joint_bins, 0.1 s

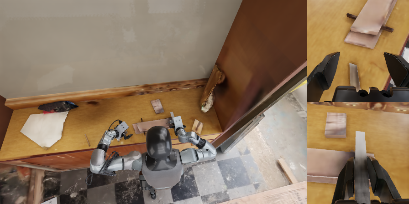R joints -21 -51 11 -52 92 46 -62, 269 -121 881, 84 13 -53, 16 -99 1, 18. L joints -66 119 -79 -25 -69 2 -39, 226 196 878, 38 -59 -71, -86 -52 -3, 74. Camera -130 32 1907, 48 -2 -88, -8 -100 -2

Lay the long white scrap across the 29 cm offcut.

118 135 137 130 132 129 117 0 130 129 120 134 126 115 125 234
